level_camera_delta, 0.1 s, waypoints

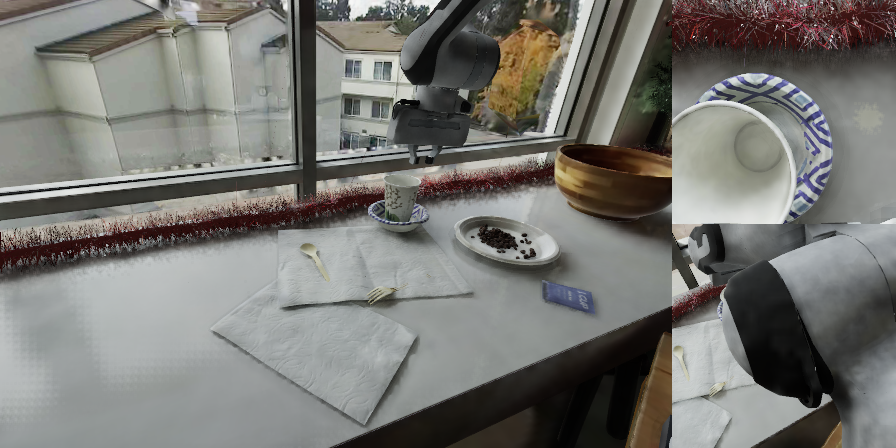R 207 236 795, -10 99 -6, 92 11 38, 30. Camera 405, 1 46 89, 100 -2 0

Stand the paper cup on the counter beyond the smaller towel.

R494540510502500500502
